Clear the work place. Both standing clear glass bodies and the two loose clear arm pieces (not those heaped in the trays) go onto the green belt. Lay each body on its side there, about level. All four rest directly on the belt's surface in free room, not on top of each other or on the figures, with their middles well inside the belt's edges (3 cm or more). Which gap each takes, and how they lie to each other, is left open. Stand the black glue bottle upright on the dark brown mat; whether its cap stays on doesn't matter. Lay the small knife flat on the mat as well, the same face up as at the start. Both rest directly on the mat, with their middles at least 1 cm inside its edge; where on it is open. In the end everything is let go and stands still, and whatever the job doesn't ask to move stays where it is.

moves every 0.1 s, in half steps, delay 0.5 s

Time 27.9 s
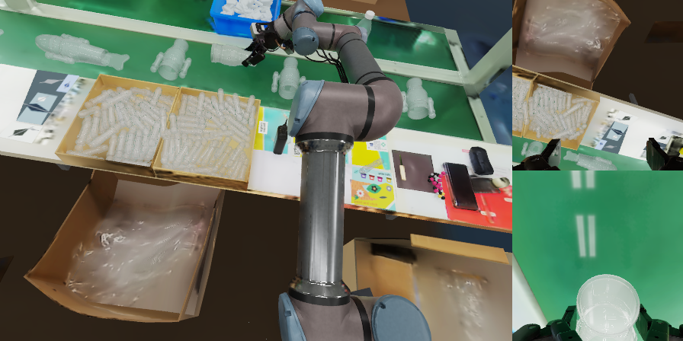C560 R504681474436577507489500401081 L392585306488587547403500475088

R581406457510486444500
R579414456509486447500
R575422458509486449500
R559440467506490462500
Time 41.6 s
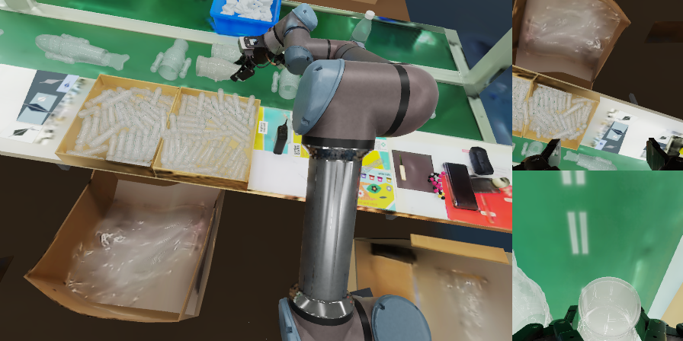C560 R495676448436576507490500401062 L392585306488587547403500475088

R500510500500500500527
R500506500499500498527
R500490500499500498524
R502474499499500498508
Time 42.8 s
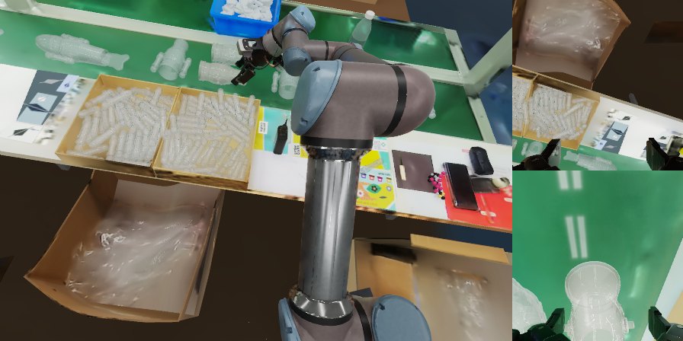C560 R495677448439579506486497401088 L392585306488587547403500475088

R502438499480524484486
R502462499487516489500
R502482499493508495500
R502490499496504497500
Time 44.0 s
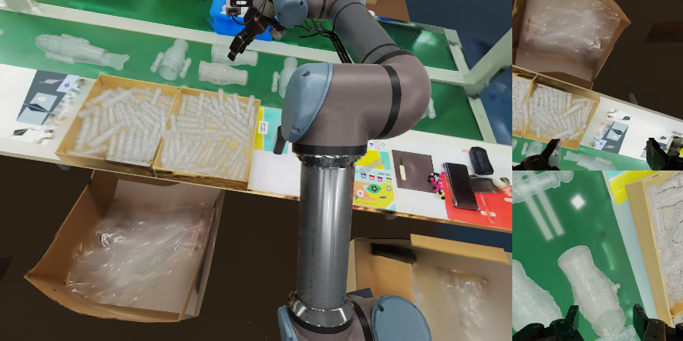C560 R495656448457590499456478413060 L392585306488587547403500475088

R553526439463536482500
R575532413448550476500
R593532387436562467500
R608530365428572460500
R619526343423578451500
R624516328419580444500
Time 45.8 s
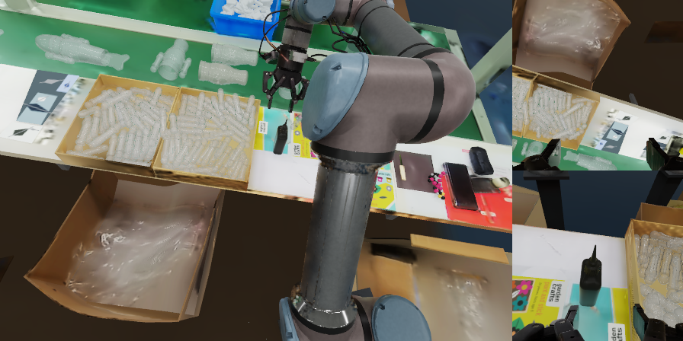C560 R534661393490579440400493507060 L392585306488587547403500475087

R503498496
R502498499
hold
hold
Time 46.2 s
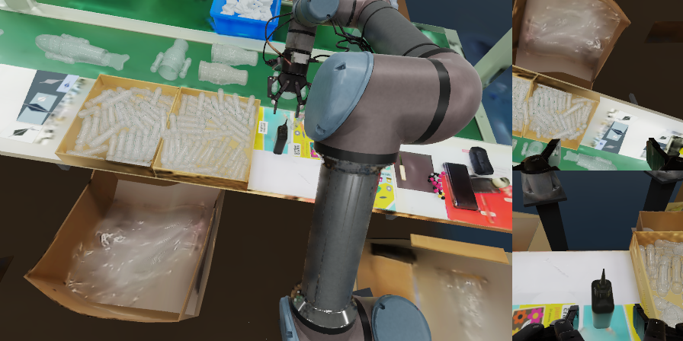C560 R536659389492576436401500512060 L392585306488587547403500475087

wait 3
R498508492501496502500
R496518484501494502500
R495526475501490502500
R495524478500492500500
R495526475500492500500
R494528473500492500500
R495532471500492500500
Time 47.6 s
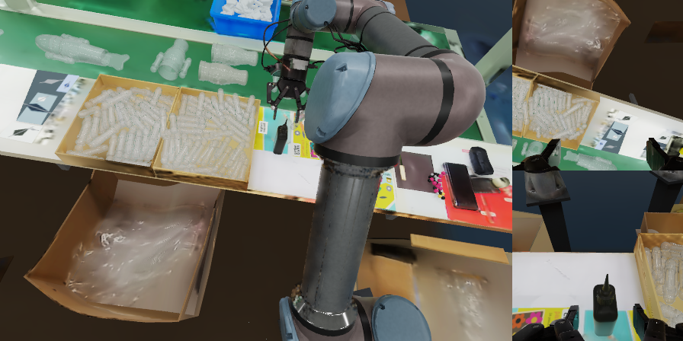C560 R536662385494576436400500509060 L392585307488587547403500475087

R496528477
R497524479
R497520483
R498514488
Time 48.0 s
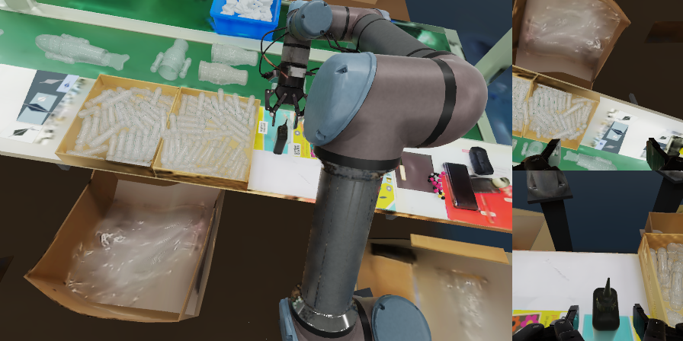C560 R536666382496576435400500506060 L392585307488587547403500475087

R498508492
R498504497502500499460
R499502498502500499460
R499500498502500499460
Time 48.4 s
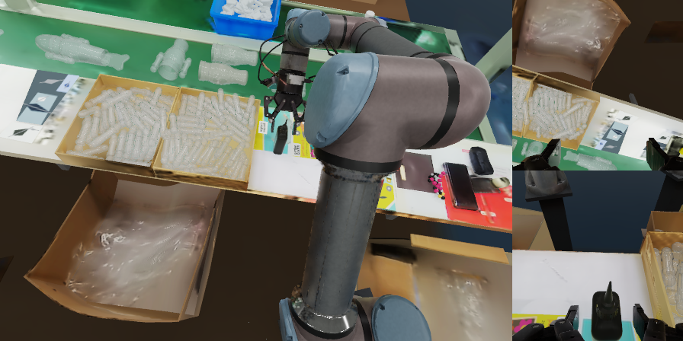C560 R536669379496576435400500506060 L392585307488587547403500475087

hold
R498500501500500500460
R498500501500500500467
R504480500500500500469
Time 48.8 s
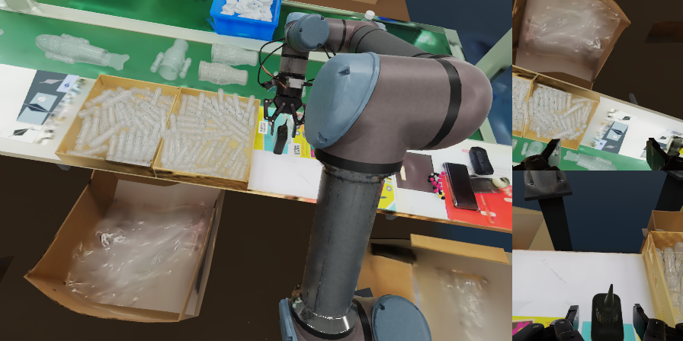C560 R536670378496576436400500506060 L392585307488587547403500475087

R509460500500500500469
R525442500500500500470
R538428499
R543436499
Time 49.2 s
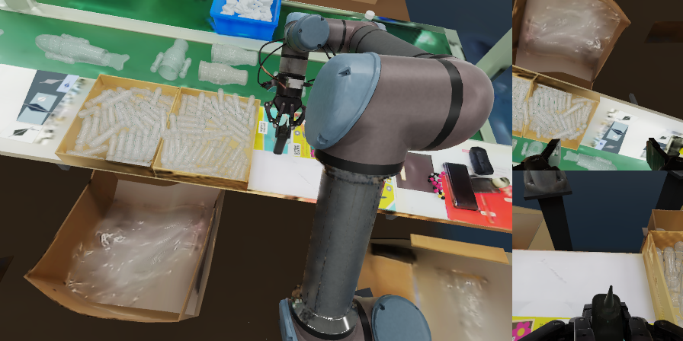C560 R536670378496577436400500506031 L392585307488587547403500475087

R540448498
R530466500
R521478500
R512488500
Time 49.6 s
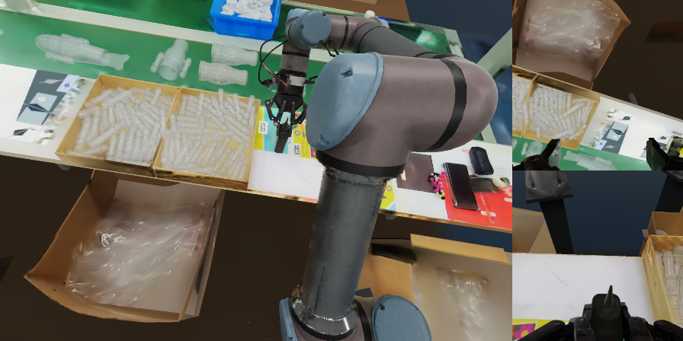C560 R537667378496577436400500506031 L392585307488587547403500475087

R507494501
R505496502
R504498503
hold
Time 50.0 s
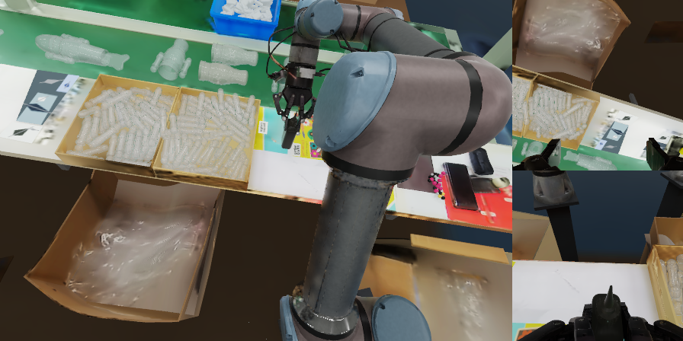C560 R541660378496577436400500506031 L392585307488587547403500475087

hold
hold
hold
hold
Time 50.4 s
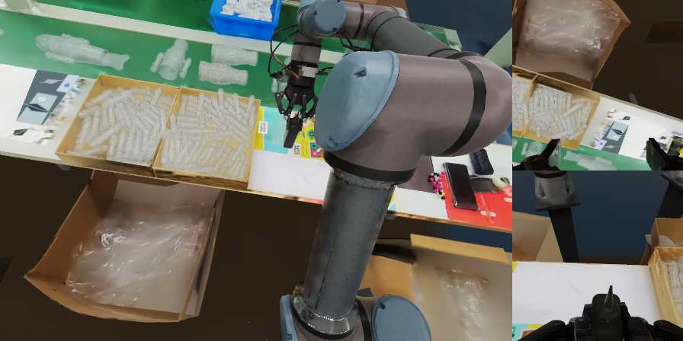C560 R542660378496577436400500506031 L392585307488587547403500475087

hold
R514502504500504500490
R551502518500512500490
R611502535500526500490
R683502549500542500490
R757504554498556501490
R719504543498548501490
R765504532498556501490
R801504511500564500490
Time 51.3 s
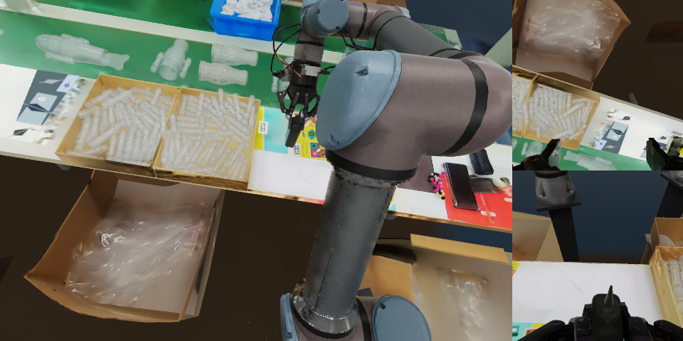C560 R546659379495577436400500509031 L392585307488587547403500475087

R746504503500552500490
R782504481500560500490
R708504479500544500490
R742504457500550500490
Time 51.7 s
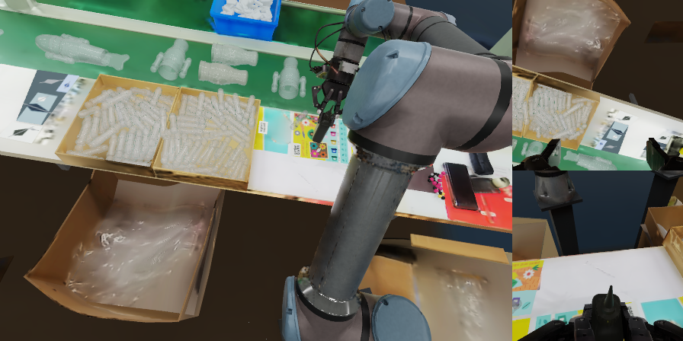C560 R573659385481577439404500529031 L392585307488587547403500475087

R760504436498554501490
R709504444498544501490
R713504430498546501490
R688504427500542500490
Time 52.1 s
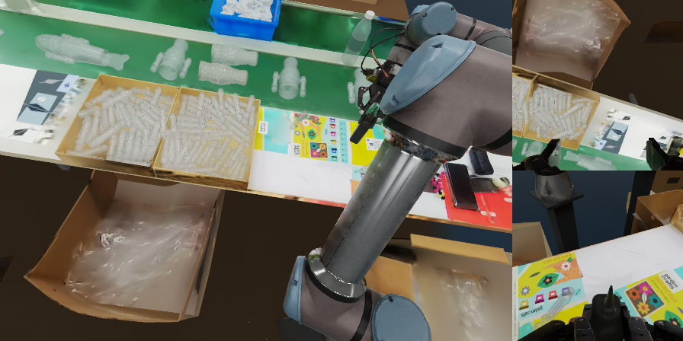C560 R605659386467577445414500551031 L392585307488587547403500475087

R654504435500534500490
R608504451500524500490
R565504469500514500490
R534504483500508500490
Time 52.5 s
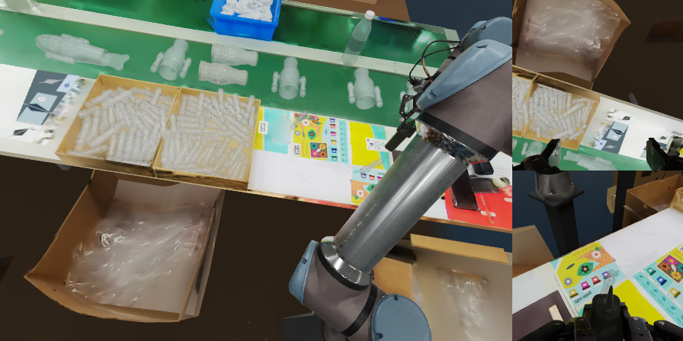C560 R633660379457577452426500567031 L392585307488587547403500475087

R516504491
R507502496
hold
hold
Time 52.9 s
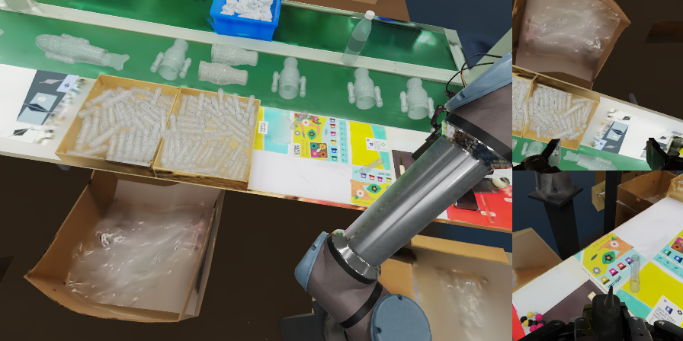C560 R650660372451577458435500576031 L392585307488587547403500475087

hold
hold
hold
R498514501
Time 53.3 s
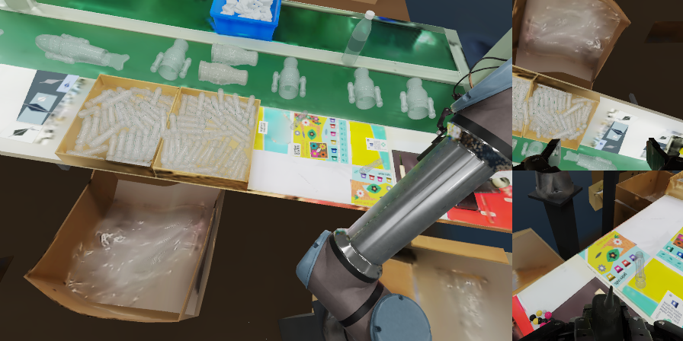C560 R652660371450577459436500577031 L392585306488587547403500475087

R498524501
R498530501
R498536501
R497542499
R497538499
R497534499
R498526501
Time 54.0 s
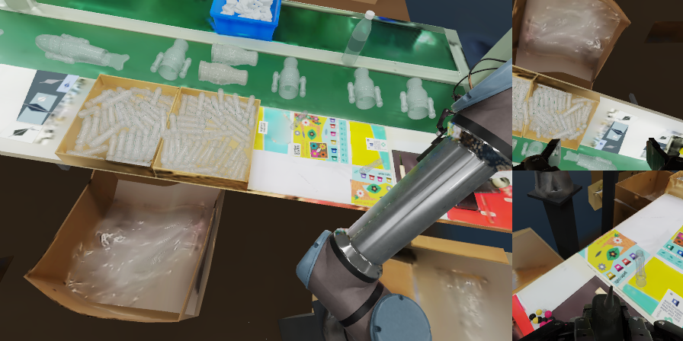C560 R652662371450577459437500577031 L392585307488587547403500475087

R498520501500500500528
R498514501500500500528
R500508500500500500528
R499504498500500500528
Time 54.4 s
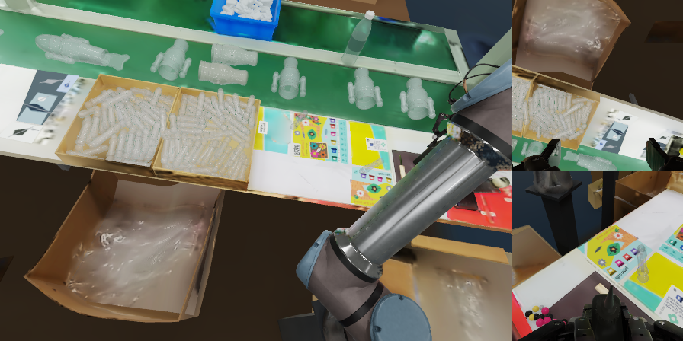C560 R652667371450577459437500577031 L392585307488587547403500475087

R500484500500500500522
R500466500499500498507
R500432500508502489500
R501400502517504477500
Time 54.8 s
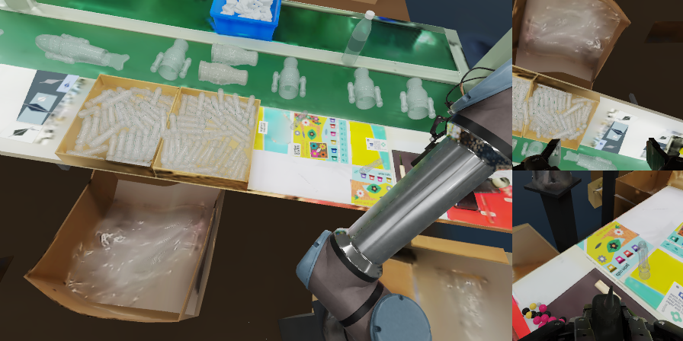C560 R652669371450577459437500577033 L392585307488587547403500475087

R502376503524506466500
R501366502528508459500
R501358502530510456500
R501356502532510455500
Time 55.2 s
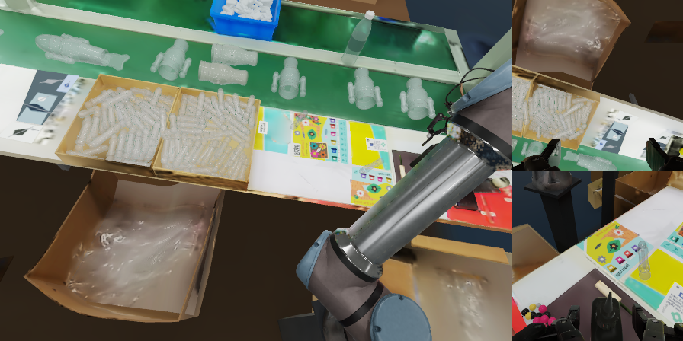C560 R652667371450577459437500578058 L392585307488587547403500475087

R501368502530510458492
R501380502527508462492
R500406500521506472492
R500428500515504478490
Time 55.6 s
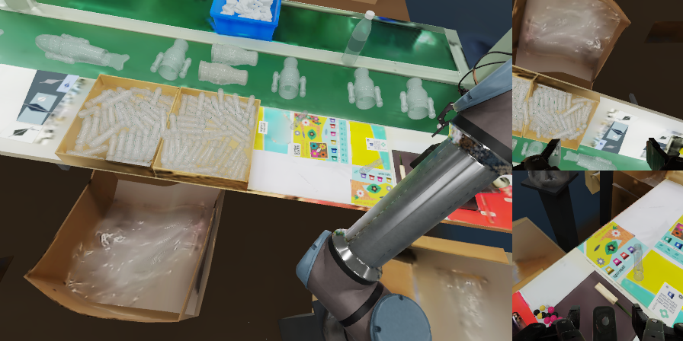C560 R653653372461586469439501579058 L392585307488587547403500475087

R500454500510502485500
R500472500507502492500
R500484500
R499490498
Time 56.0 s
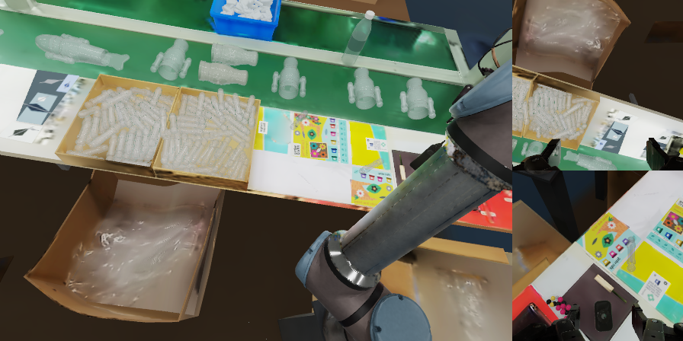C560 R653638372475595481443501582052 L392585307488587547403500475087

R499492498
R499494498
R500496500
hold
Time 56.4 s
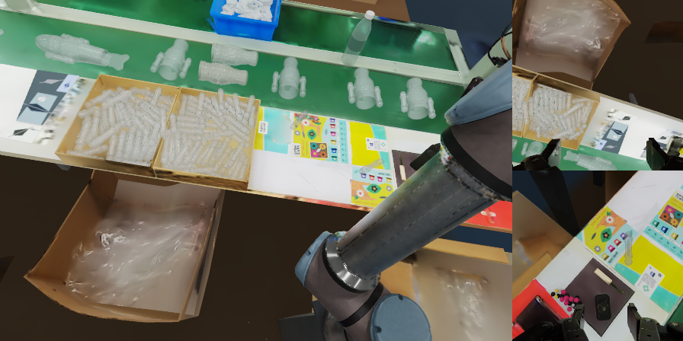C560 R653633372480597485444501583049 L392585307488587547403500475087

hold
hold
hold
R495506503
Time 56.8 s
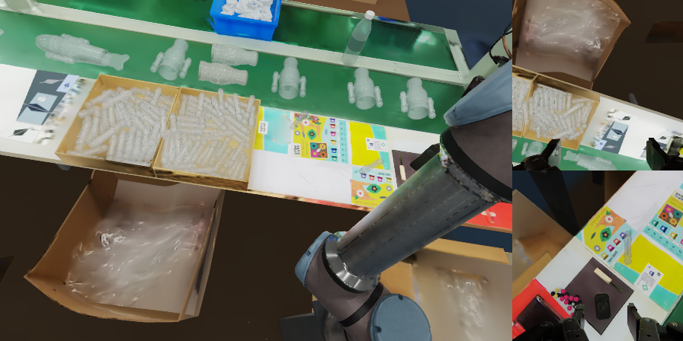C560 R653632372480597486444501583049 L392585307488587547403500475087

R483526507501500497500
R464554513502500492500
R438588516505502488500
R413618516507502484500
R388642512508504482500
R367656503512504480500
R353662490513504479500
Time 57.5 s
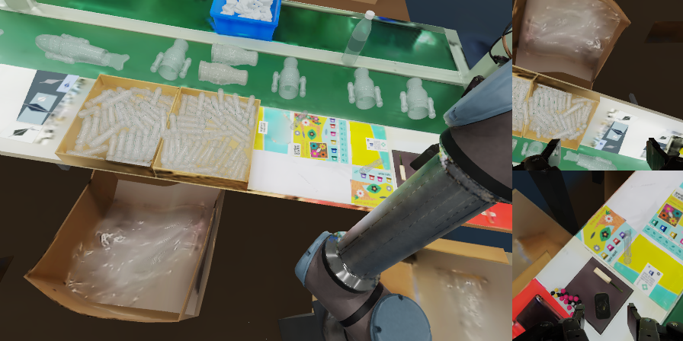C560 R652634372481597486444501583049 L392585306488587547403500475087

R345658476514504481500
R347648464515504482500
R357630456514504483500
R376606454513504486500
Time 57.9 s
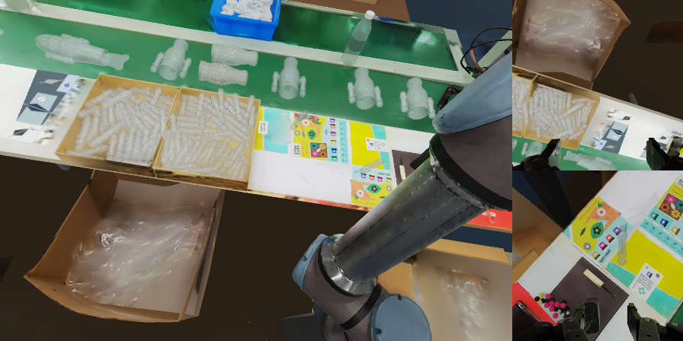C560 R641648375488599489445502584049 L392585306488587547403500475087

R407576460510502490500
R439548472506502494500
R465528483
R481514490
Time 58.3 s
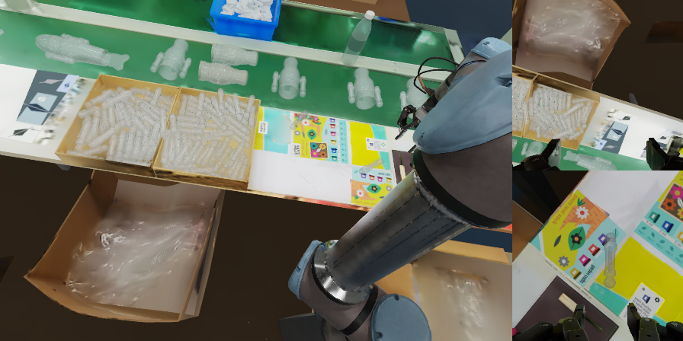C560 R623667372496600496447501585049 L392585306488587547403500475087

R490508494
R495504498
R497502499
hold
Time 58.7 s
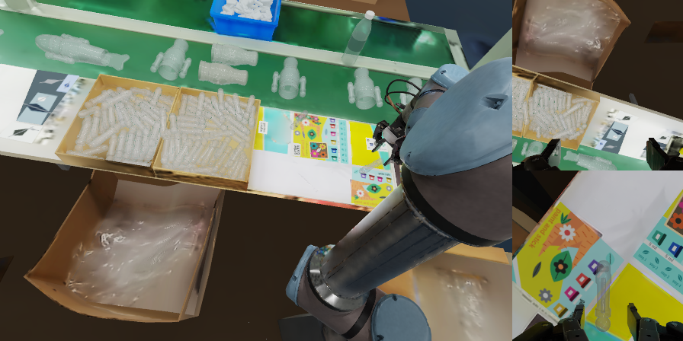C560 R613675368500600500448500585049 L392585306488587547403500475087

hold
hold
hold
R502512499
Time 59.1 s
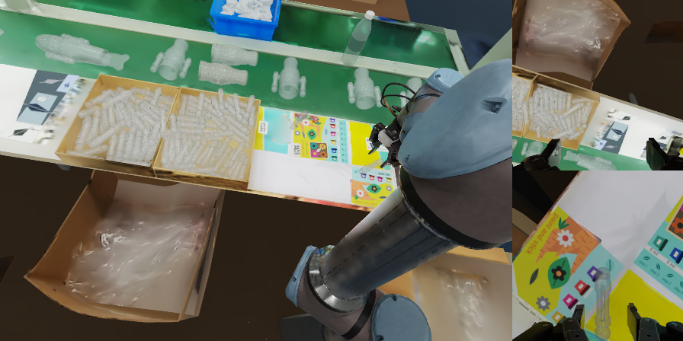C560 R612676367500600500448500585049 L392585306488587547403500475087

R502524499
R503536498
R503534498
R503538498
R502540499
R502544499
R502536499
R502532499
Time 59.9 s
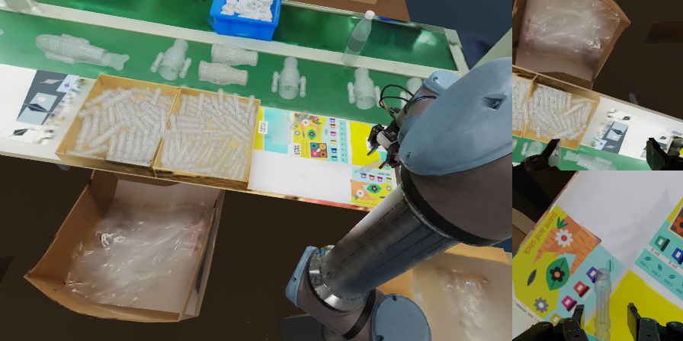C560 R612679367500600500448500585049 L392585306488587547403500475087

R502526499
R502520499
R502514499
R502508499500500500460
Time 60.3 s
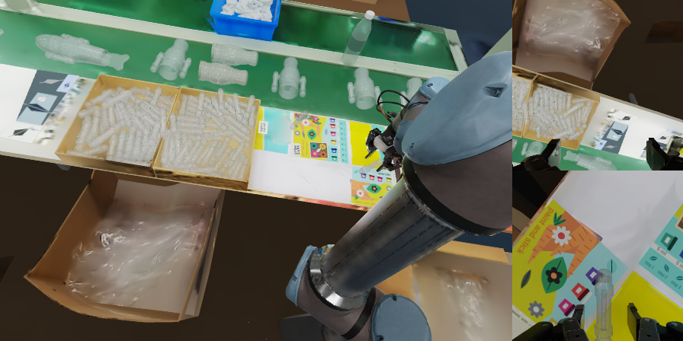C560 R612684367500600500448500585049 L392585306488587547403500475087

R502504499500500500460
R502502499500500500460
hold
R500500500500500500464
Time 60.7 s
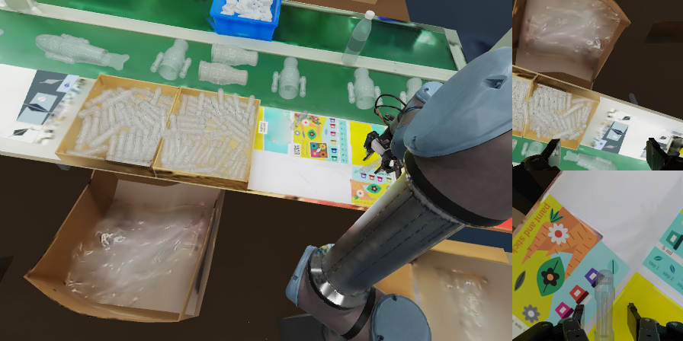C560 R612686367500600500448500585049 L392585306488587547403500475087

R500500500500500500479
R497486506500500500479
R493470513500500500479
R484444534
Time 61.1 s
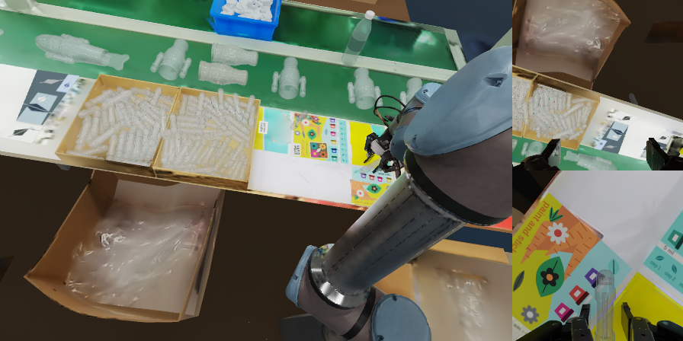C560 R612687367500600500448500585022 L392585306488587547403500475087

R476420557
R468406575
R462400588
R459400596
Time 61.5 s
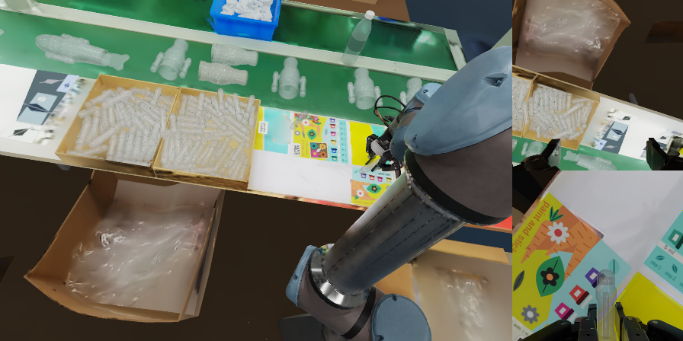C560 R612687367500600500448500585022 L392585306488587547403500475087

R455400600
R454402603
R453406604
R457416595
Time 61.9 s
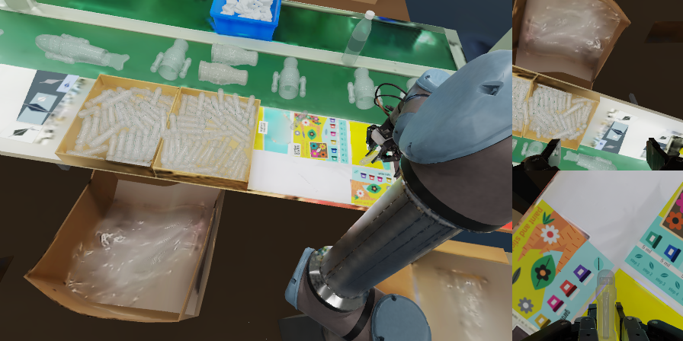C560 R609678374500600499448500585022 L392585306488587547403500475087

R461424586
R469442568
R475456550
R483470532
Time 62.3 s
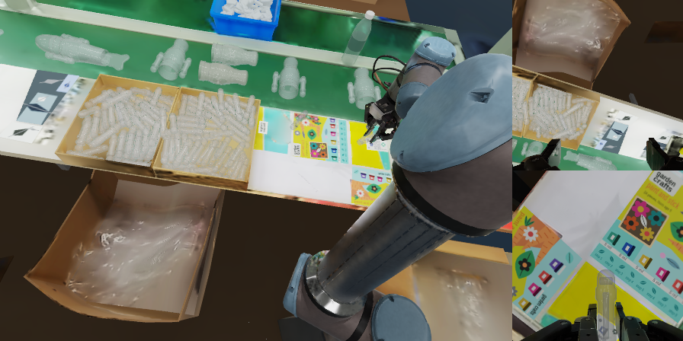C560 R604666386500600500448500585022 L392585306488587547403500475087

R490482519
R494488510
R497494506
R497496504
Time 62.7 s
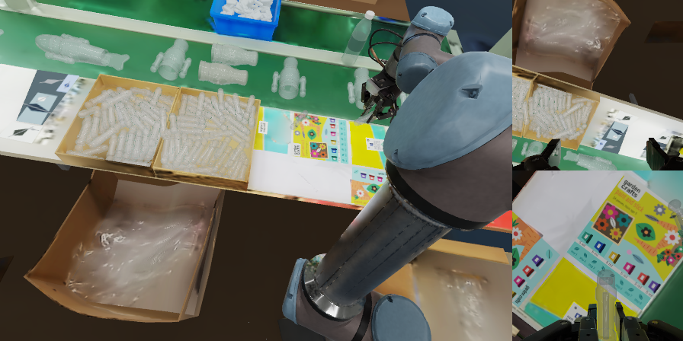C560 R600658395500600500448500585022 L392585306488587547403500475087

R497496504
R497496502
hold
hold
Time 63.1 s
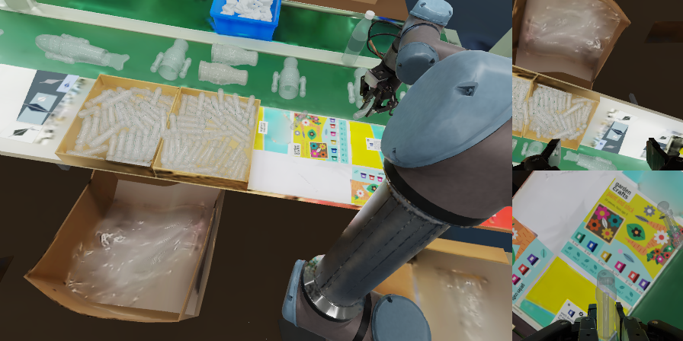C560 R599656397500600500448500585022 L392585306488587547403500475087

hold
hold
hold
R496508518
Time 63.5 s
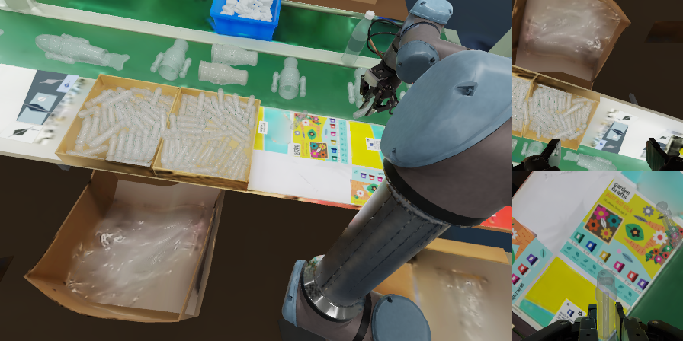C560 R599656398500600500448500585022 L392585306488587547403500475087

R486530565500494500490
R465564627500488500490
R439604683500482500490
R413636715500480500490
R424616672500484500490
R418622658500484500490
R431604618500488500490
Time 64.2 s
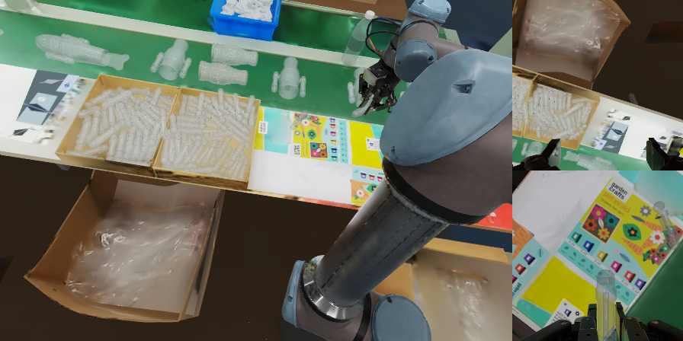C560 R598657402500600500447500585022 L392585306488587547403500475087

R450578583500490500490
R467552552500494500490
R482530529
R492516514
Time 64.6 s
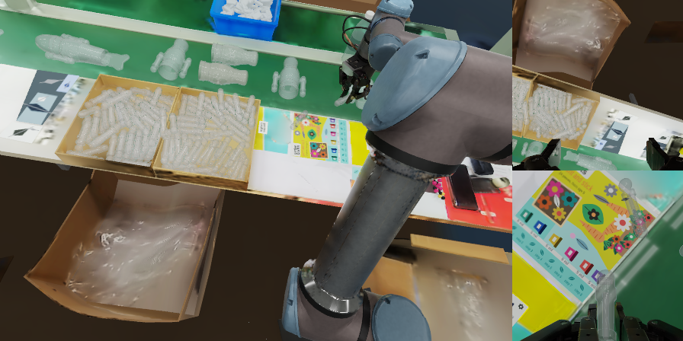C560 R589671425500600500441500580022 L392585306488587547403500475087

R497508506
R499506503
R498504501
hold
